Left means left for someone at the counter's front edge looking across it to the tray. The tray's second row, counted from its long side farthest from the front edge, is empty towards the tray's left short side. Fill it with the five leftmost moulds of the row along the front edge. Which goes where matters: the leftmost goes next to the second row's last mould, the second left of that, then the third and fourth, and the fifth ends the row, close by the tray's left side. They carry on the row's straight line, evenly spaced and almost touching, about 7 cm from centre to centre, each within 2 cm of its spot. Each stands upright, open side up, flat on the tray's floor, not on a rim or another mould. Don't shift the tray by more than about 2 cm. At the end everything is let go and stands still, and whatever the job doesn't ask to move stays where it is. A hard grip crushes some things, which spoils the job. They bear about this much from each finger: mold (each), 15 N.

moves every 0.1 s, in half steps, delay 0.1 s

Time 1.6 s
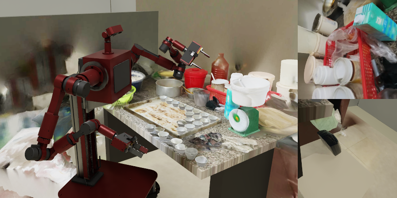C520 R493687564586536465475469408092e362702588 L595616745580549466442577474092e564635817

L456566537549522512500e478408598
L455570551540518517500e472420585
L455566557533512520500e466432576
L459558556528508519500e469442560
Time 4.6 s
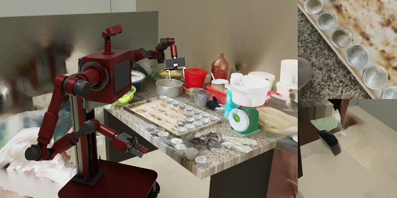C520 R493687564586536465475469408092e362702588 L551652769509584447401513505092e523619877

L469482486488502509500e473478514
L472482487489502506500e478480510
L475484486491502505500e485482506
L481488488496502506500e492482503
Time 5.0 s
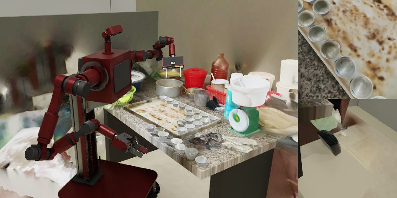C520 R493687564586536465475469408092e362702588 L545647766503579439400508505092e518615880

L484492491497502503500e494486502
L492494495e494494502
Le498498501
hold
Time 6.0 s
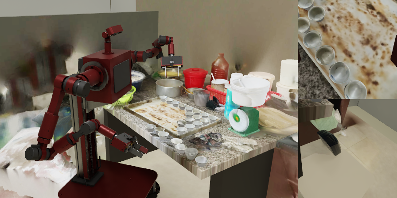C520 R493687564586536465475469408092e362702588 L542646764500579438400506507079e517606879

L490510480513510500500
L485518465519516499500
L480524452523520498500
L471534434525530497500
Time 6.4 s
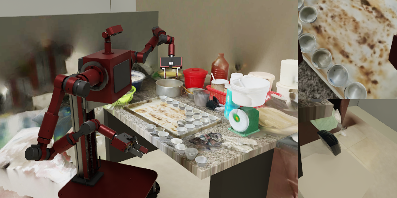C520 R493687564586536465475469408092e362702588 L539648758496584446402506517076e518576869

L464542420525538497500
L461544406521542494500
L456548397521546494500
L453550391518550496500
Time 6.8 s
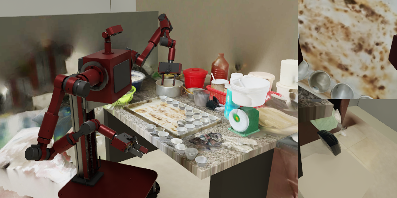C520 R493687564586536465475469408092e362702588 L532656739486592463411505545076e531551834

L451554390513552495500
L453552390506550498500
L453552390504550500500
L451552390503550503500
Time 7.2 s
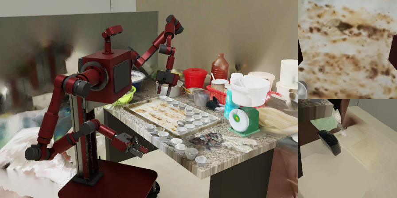C520 R493687564586536465475469408092e362702588 L522665715477594476434503575076e543553797

L450552388503550503500
L450552388503550503500
L451552390503550503500
L449552391501550504500
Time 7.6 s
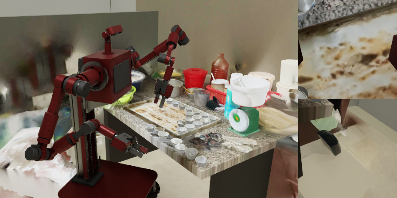C520 R493687564586536465475469408092e362702588 L513675691469594488467501595076e549568767

L449552391501550504500
L453546402501544504500
L458542415501538502500
L472528448501522502500
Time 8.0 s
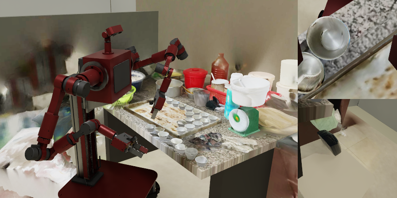C520 R493687564586536465475469408092e362702588 L504684669464593500502501600076e545585741

L485516476501510502500
L490510491
L494506496
L497504499
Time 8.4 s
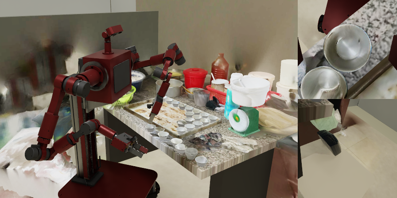C520 R493687564586536465475469408092e362702588 L501686664463593503509500600076e541591734

L497504499
L497504497
L497502499
hold
hold
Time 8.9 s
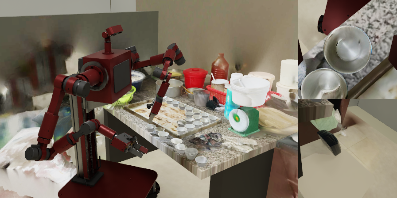C520 R493687564586536465475469408092e362702588 L500687664464593503510500599076e541592733

L500512500500500500505
L499522503500500500505
L499534503
L499542503
L499542503
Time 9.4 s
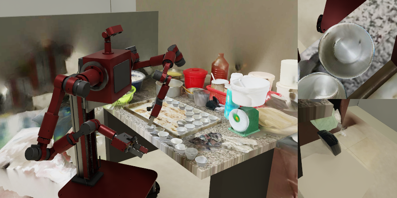C520 R493687564586536465475469408092e362702588 L500692665463593504510500600081e541594733

L500540500
L500528500
L498516501
L500508500
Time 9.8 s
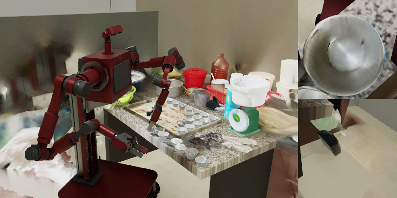C520 R493687564586536465475469408092e362702588 L500699665463593504510500599081e542598732

hold
hold
hold
L500500500500500500495
L500500500500500500495
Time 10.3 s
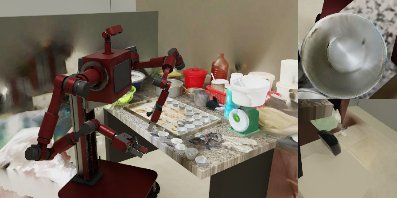C520 R493687564586536465475469408092e362702588 L500700665463593504510500599079e542599731

L500500500500500500495
L500500500500500500495
L500500500500500500495
L500500500500500500495
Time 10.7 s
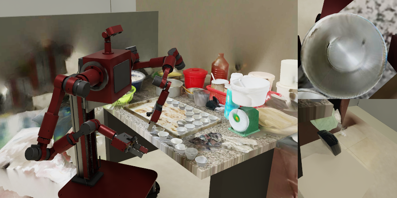C520 R493687564586536465475469408092e362702588 L500700665463593504510500599073e542599731

L498500501500500500495
L500500500500500500495
L500500500500500500495
hold
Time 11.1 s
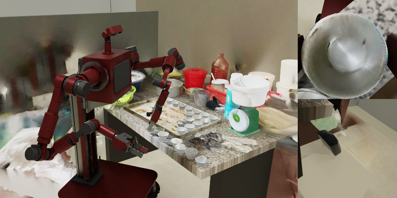C520 R493687564586536465475469408092e362702588 L500700665463593504510500599066e542599731

hold
hold
L500500500500500500495
L500500500500500500495
L500500500500500500495
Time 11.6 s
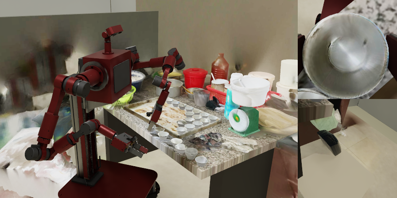C520 R493687564586536465475469408092e362702588 L500700665463593504510500599065e542599731

L500500500500500500508
hold
hold
L498484501
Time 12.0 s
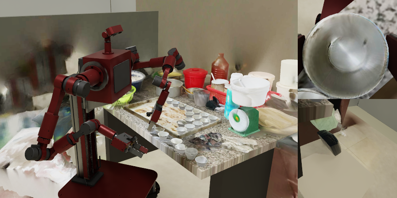C520 R493687564586536465475469408092e362702588 L500700665463593504510500599065e542599732

L497472503
L499452503
L501436502
L520440520
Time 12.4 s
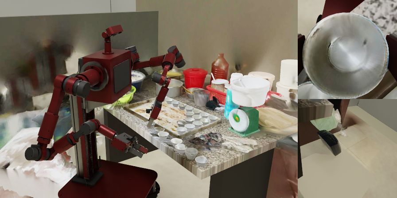C520 R493687564586536465475469408092e362702588 L499693665463593504510500599065e542595734

L538450539
L564472568
L583492591500502500500
L597498601
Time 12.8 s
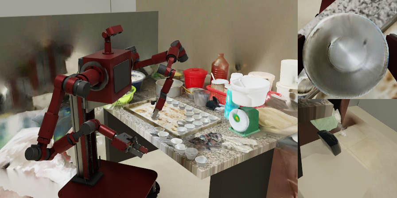C520 R493687564586536465475469408092e362702588 L509684676463593504511500599065e548588745

L598498604
L598498604500500500500
L596498605
L594500604500502500500
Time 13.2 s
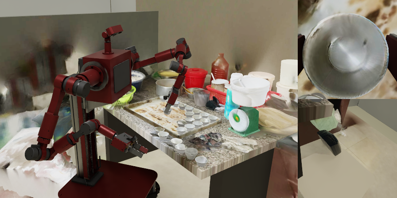C520 R493687564586536465475469408092e362702588 L530684699464593504513500599065e559588768

L596498605
L590502599
L583506591498500501500
L555514563
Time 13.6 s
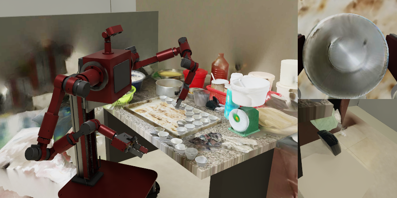C520 R493687564586536465475469408092e362702588 L550684720464593505515501599065e563589788

L530520536
L514518514
L503514503
L501506502
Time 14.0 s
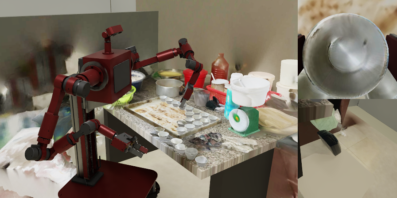C520 R493687564586536465475469408092e362702588 L556688728464593505514501599065e564592795

hold
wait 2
L501510502
L501518504
L501528504
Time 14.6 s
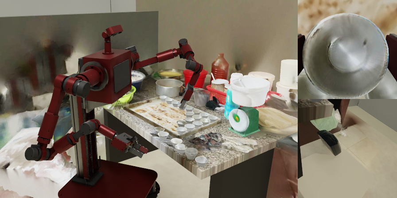C520 R493687564586536465475469408092e362702588 L556689728464593505514501599065e564594795

L503536503
L501536502
L498532501
L500522500
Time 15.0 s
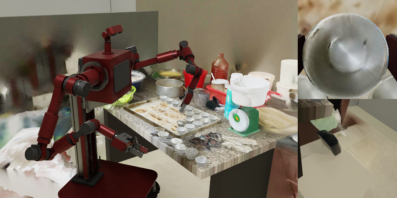C520 R493687564586536465475469408092e362702588 L557696729464593505514501599065e565597794

L500514500
L500506500
hold
hold
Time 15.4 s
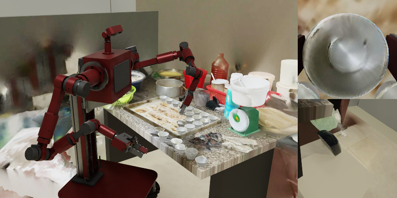C520 R493687564586536465475469408092e362702588 L557699729464593505514501599065e565599794

hold
L500500500500500500514
L500500500500500500510
hold
hold
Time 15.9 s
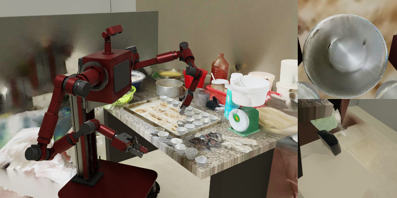C520 R493687564586536465475469408092e362702588 L557699729464593505514501599076e565599794

hold
L500492500
L500484500
L500462500
L500442500
L497438491500496500500
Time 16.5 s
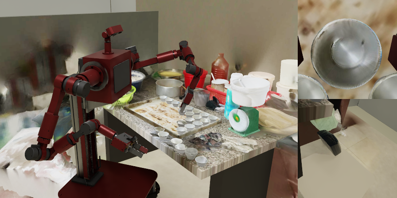C520 R493687564586536465475469408092e362702588 L557694729464593505515501599075e565596794

L491442482500492500500
L474464454501476502500
L461484429501464504500
L450494412500458504500
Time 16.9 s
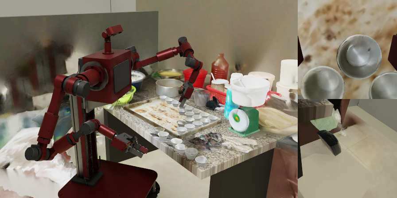C520 R493687564586536465475469408092e362702588 L553684722462593501501500600075e563589792

L445500403498452505500
L443500404498452507500
L444500401498452505500
L444500401498452505500
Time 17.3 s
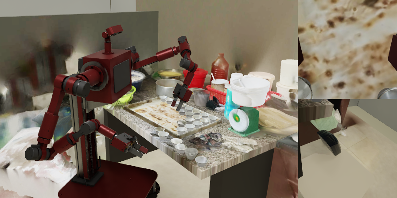C520 R493687564586536465475469408092e362702588 L541683701461591485464500593075e561586783

L444498401496452506500
L446498401495452504500
L445500403497452503500
L442500402497452503500
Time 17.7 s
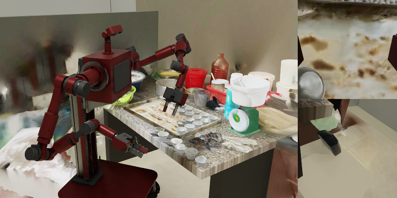C520 R493687564586536465475469408092e362702588 L529683679466589469432499573075e556579769

L444500399494452502500
L447502409496458501500
L452502416496460501500
L468508443496472500500
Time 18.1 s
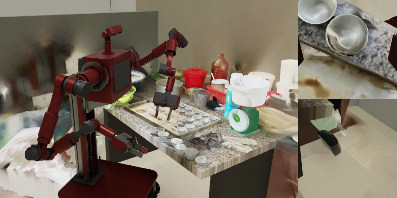C520 R493687564586536465475469408092e362702588 L517683658477587456410499544075e543569751

L480512469497486499500
L493508486500494500500e489504483
L499508496
L500504500
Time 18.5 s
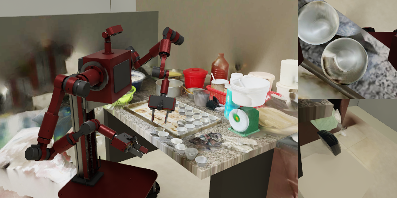C520 R493687564586536465475469408092e362702588 L514685652482587453406499534075e534565741

hold
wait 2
L501510502
L503522503
L504534505
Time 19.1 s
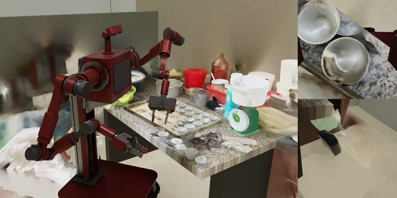C520 R493687564586536465475469408092e362702588 L514687652482587453406499534075e535567740

L504542505
L503542503
L500538500
L498526501
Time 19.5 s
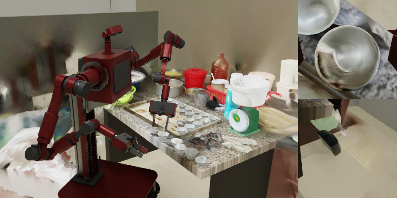C520 R493687564586536465475469408092e362702588 L515695653482587453406499534075e536571738

L498516501
L500508500
hold
hold
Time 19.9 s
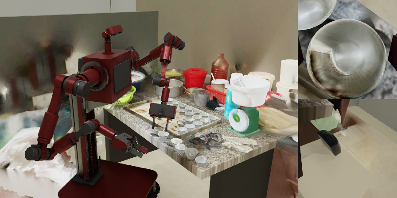C520 R493687564586536465475469408092e362702588 L515698653482587453406499534075e536574736

hold
L500500500500500500495
L500500500500500500495
L500500500500500500495
L500500500500500500495
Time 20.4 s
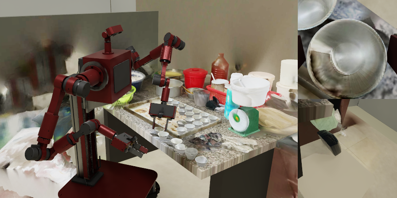C520 R493687564586536465475469408092e362702588 L515698653482587453406499534071e536574736

L500500500500500500495
L500500500500500500495
hold
hold
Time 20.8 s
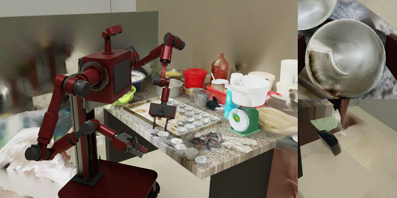C520 R493687564586536465475469408092e362702588 L515698653482587453406499534065e536573736

hold
L499488503
L499472503
L501450502
L501436504
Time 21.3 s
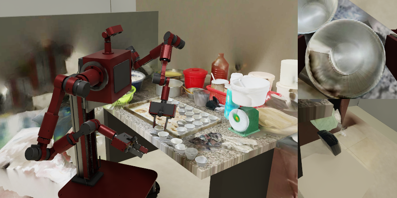C520 R493687564586536465475469408092e362702588 L515695653482587453406500535065e536571739

L510440526500510500500
L517450547500520500500
L530472581500534500500
L539492611500548500500
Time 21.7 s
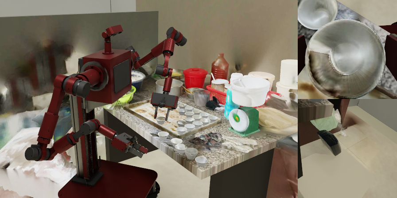C520 R493687564586536465475469408092e362702588 L517683661477587456411500546065e543569753

L547496621499550503500e599596651
L548498625499550503500e575596641
L547500628501550502500
L543502627501552502500
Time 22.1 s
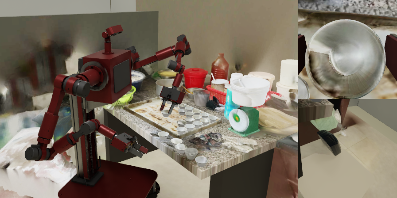C520 R493687564586536465475469408092e362702588 L526682688462587468437501578065e561585781

L545502628501552502500
L545500626501552502500
L545498626500552500500
L543500629502552499500
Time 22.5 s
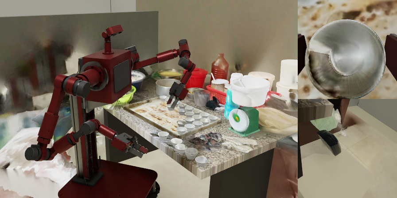C520 R493687564586536465475469408092e362702588 L536682715452586486474501597065e564595799

L542504619503548501500
L538506609503544501500
L525514574500530500500
L513520542500516500500
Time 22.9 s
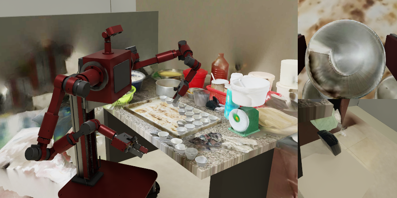C520 R493687564586536465475469408092e362702588 L545683739450586504509501600065e564598808

L507516519500508500500
L501512504
L500508500
hold
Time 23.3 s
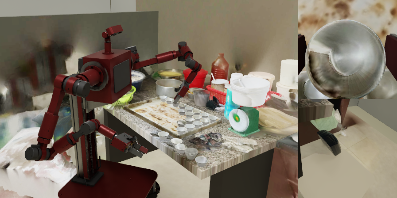C520 R493687564586536465475469408092e362702588 L546686743450586507515501599065e564601810

hold
hold
L498508501
L498516501
L498528501
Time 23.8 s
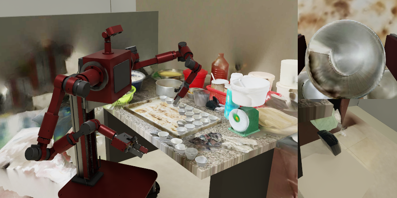C520 R493687564586536465475469408092e362702588 L546687743450586507515501599065e564601810

L499536498
L500536500
L498532501
L500522500
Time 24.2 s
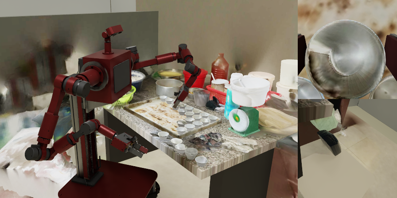C520 R493687564586536465475469408092e362702588 L546695743450586507515501599065e565605809

L500514500
L500506500
hold
hold
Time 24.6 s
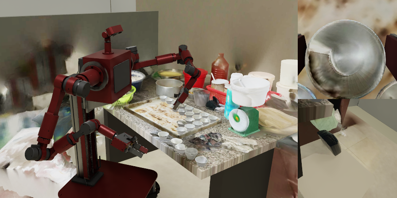C520 R493687564586536465475469408092e362702588 L546697743450586507515501599065e565607809

hold
L500500500500500500510
L500500500500500500510
hold
hold
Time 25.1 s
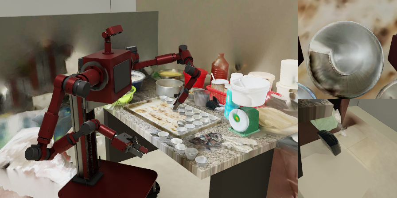C520 R493687564586536465475469408092e362702588 L546697743450586507515501599075e565606809

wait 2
L500492500
L500486500
L500466500
L500446500
L497444486500498500500
